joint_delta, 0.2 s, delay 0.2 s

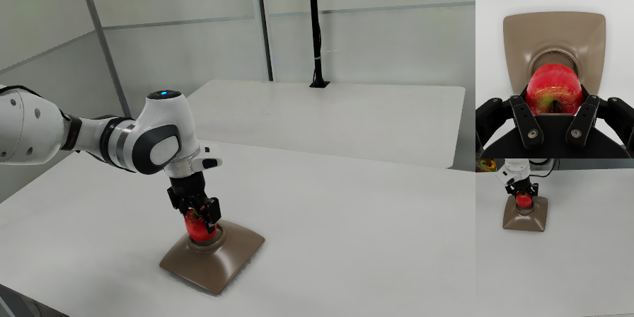R joints -12 -1 12 -127 1 127 0, 521 5 107, -2 1 -100, -1 -100 -1, 70. Camera 49 -609 744, 62 58 -52, 59 -79 -18

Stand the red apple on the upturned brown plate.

R499517499512491514498519
